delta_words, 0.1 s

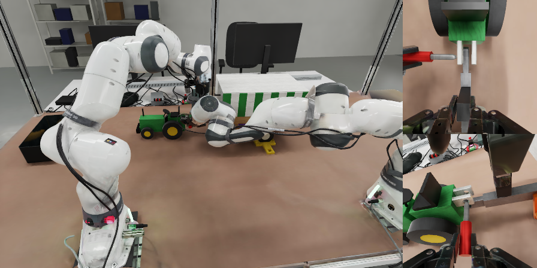R -54 613 1066, -25 68 68, 96 27 8, 18. L 9 578 1163, -1 100 0, -9 0 100, 19. Camera 723, 0 53 85, 100 -1 0

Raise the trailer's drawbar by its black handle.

R left 2 away 9 tipaway 0 close 18 L close 18
